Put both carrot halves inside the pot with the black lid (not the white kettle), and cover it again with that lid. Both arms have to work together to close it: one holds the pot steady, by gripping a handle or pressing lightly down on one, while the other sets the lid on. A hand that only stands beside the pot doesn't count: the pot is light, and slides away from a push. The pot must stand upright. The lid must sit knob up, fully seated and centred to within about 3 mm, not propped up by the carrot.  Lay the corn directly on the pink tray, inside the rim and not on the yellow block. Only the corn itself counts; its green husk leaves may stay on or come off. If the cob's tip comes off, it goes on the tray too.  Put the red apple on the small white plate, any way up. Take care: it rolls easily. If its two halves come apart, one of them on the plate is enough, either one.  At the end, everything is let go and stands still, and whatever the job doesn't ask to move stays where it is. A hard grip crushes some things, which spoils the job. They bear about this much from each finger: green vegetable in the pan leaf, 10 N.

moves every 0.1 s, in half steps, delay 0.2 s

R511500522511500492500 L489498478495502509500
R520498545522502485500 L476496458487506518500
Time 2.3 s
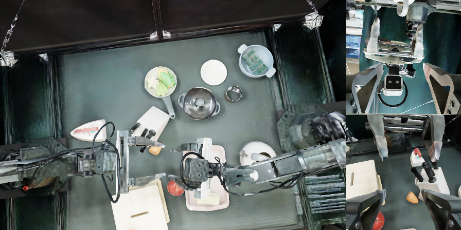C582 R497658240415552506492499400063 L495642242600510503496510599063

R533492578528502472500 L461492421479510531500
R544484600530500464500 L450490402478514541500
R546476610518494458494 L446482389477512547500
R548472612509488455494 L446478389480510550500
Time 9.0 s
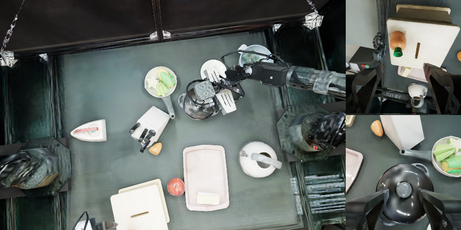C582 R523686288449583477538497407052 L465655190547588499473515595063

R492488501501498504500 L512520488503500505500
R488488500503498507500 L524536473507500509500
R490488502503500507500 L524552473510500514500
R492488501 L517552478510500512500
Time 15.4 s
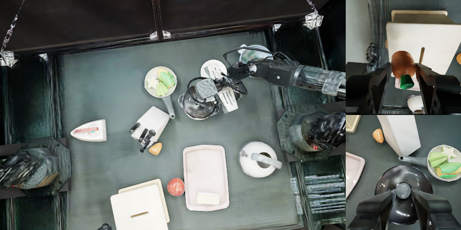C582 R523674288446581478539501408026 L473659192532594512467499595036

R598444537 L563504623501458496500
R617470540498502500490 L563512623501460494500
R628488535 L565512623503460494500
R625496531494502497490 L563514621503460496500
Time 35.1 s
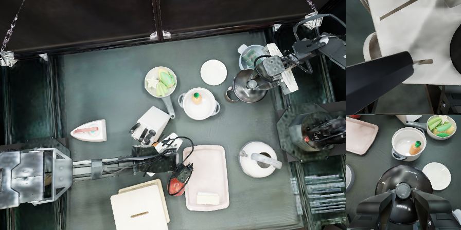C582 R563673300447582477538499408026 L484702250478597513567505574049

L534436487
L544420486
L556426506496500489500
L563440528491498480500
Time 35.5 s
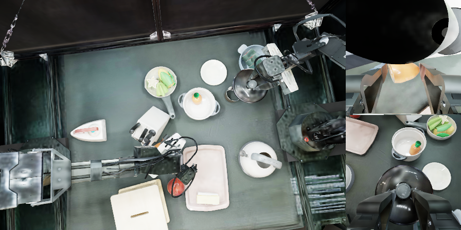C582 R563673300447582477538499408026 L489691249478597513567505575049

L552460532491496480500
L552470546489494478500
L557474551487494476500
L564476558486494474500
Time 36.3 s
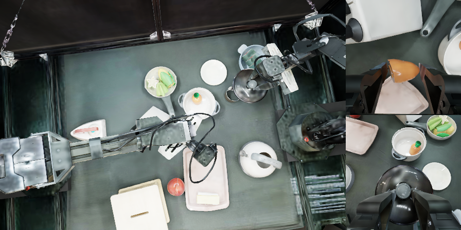C582 R563673300447582477538499408026 L504682263499600500564501577049

L548486546489494480500
L549484550489494480500
L558484547487496478500
L563480552488496474500
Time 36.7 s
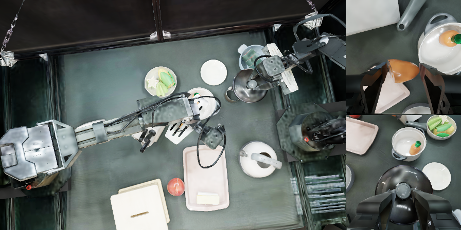C582 R563673300447582477538499408026 L512680271512599493561499579049

L546484545489496480500
L543488539489496480500
L542488533489496480500
L538490532491496480500
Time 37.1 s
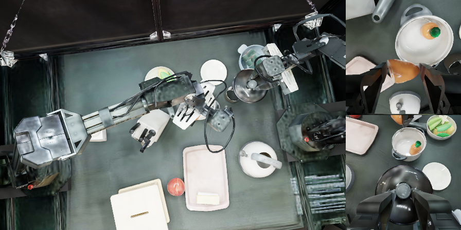C582 R563673300447582477538499408026 L520678279523596486559497581049

L530492527492496483500
L524500518496498489500
L519508511497500493500
L517510507
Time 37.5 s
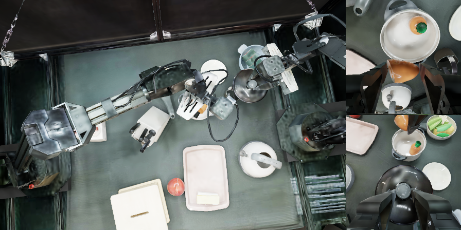C582 R563673300447582477538499408026 L524678284531593482557496582049

L516510504
L513510506
L513510508
L513508508
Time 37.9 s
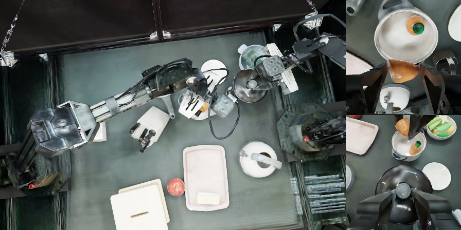C582 R563673300447582477538499408026 L526681285532593481557497582049

L511502506
L510496503
L508494503
L508494503
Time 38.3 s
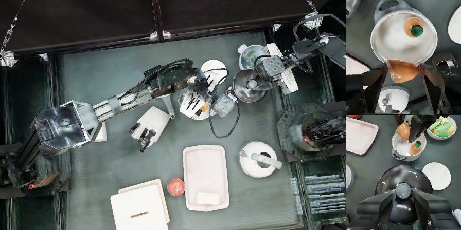C582 R563673300447582477538499408026 L526682285532593481557497582049

L510494501
L508494501
L508494503
L508494503
L508494503
L508494503
L508494503
L508494501
L508494503
L506494503
L506494501
L506494501
L508494501
L508494503
L508494501
L508492499
L508492503
L506494501
L508494499
L506494501
L506494503
L510514501500500500500
L512534502498500502500
L512546502
L508548499498500502500
L508540499
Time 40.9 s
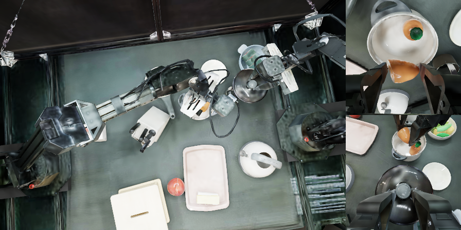C582 R563673300447582477538499408026 L527688286530593481557498582049

L505536497497500504500
L503532496
L502528498
L506512499
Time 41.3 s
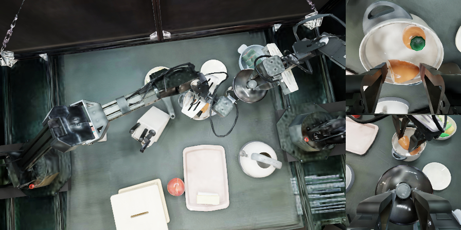C582 R563673300447582477538499408026 L527694286528594480557500582049

L504510499
L505504497498502500514
L503506496498502502506
L505500497
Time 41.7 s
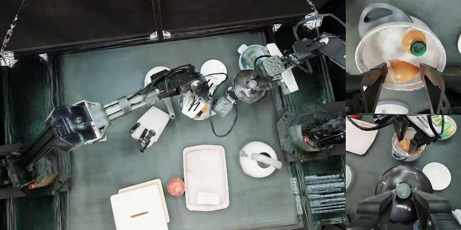C582 R563673300447582477538499408026 L527696286528594480557501582055

L508496501
L508494499
L508494501
L506496499
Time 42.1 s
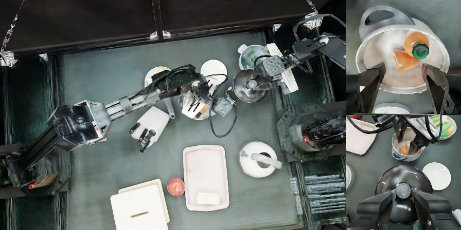C582 R563673300447582477538499408026 L527697285527594479557502582056

L506496501
L506494501
L501476504
L495456507
L495432509
L500408512503500492500
L492398513498498484494
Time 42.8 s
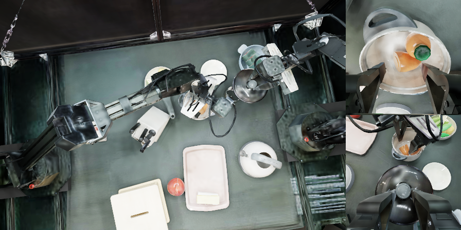C582 R563673300447582477538499408026 L525694286525594478558503582056

L482396515493494477494
R477490492502500502490 L463426521484490461489
R453482487503500505490 L449456527475488450489
R416466477507498509490 L441478530470484443489
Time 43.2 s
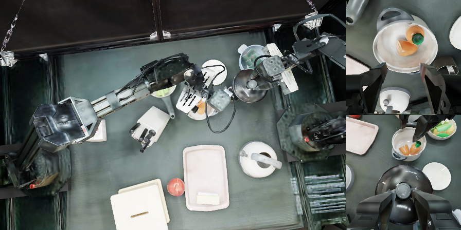C582 R561672300447582477537499407026 L520680288540588473557500582044

R393454472508498513490 L439488529466480440489
R379448470510498516490 L451498519469482449489
R375446471510500516490 L464506513474484460489
R379450472510498514490 L477526507483490477489
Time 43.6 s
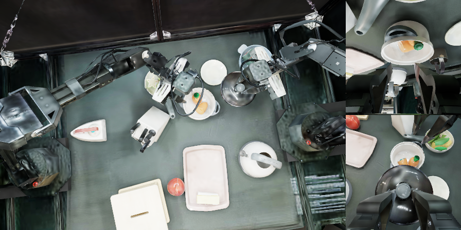C582 R544666294442579480538504407026 L509680293567565464549496587028

R383454474508498513490 L486538502492496489489
R404470482508498511490 L492532497495498495489
R423484486508500511490 L496522497494498499490
R445506492505500509490 L500512498496498499492
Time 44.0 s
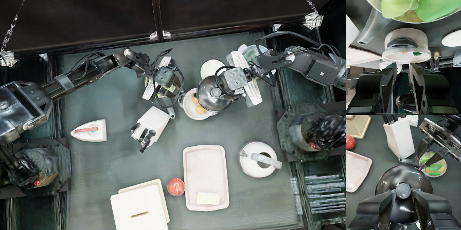C582 R527661290438576482538510408026 L507684293573558463547496588012

R458520494503502505490 L500510500496498499495
R472530498 L500508498496500499495
R480536497 L500510498
R490524499 L500510498
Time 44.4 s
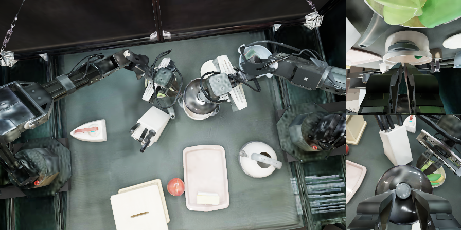C582 R520665289436575484537512408026 L507685293573557464547497588000

R496514497 L500506500
R499504496 L502506498
R501504496 L500506500498500502504
R499502494 L500506500
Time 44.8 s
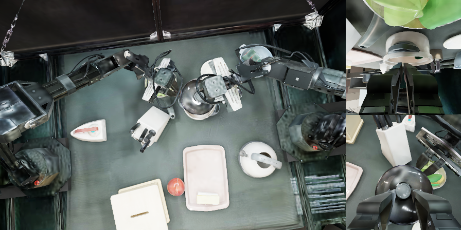C582 R520667289436575485537512408026 L507685293573557463547497588000

R501504496 L502504498
R501502496 L502504500
R501504496 L504504499
R499502496 L502504500
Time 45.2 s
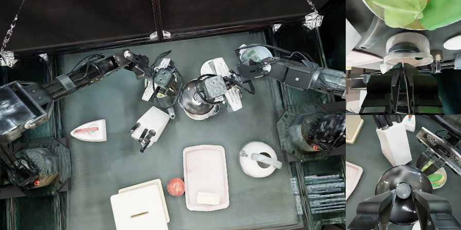C582 R520668289436575485537512408026 L506685293573558463547496588000

R499502496 L504502499
R499500496 L504502499
R499502496 L502504498
R499502496 L502504500
R499502496 L502504498
R499502496 L502502500
R499502496
R499502496 L504502499
R499502496 L504502499
R499500496 L502504500
R501502496 L502504500
L504502499
L504504499
L502504500
L502502500
L502504498
L504508499
L506514499496498501500
L506518499494498501500
L509516497494498501500
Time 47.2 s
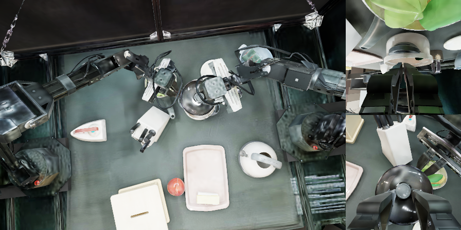C582 R520668289436575484537512408026 L506686293573558463547497588000

L507512497
L507508497
L507506497
L507508497
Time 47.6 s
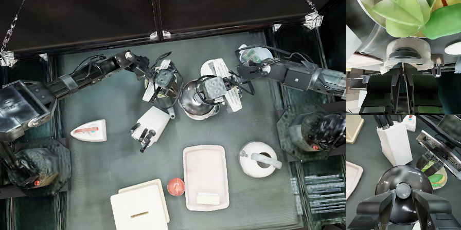C582 R520668289436575484537512408026 L506688293572558463547498588000

L507508497
L505508497496500501500
L505508495
L505508497
